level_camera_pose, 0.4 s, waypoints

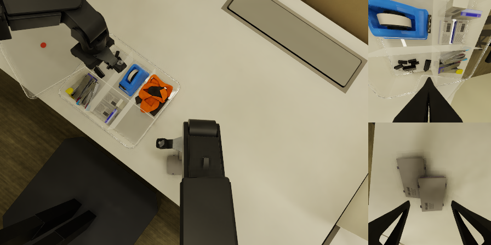R 33 787 11, 0 99 -16, 3 16 99, 84. L -261 747 272, -21 96 -18, -57 -27 -78, 0. Camera 832, 0 99 12, 100 0 0
R508697253500599484503516599084 L435687318479596482443473422000

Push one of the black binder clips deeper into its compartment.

R508697253500599484503516599085 L433692318478596483444474422000
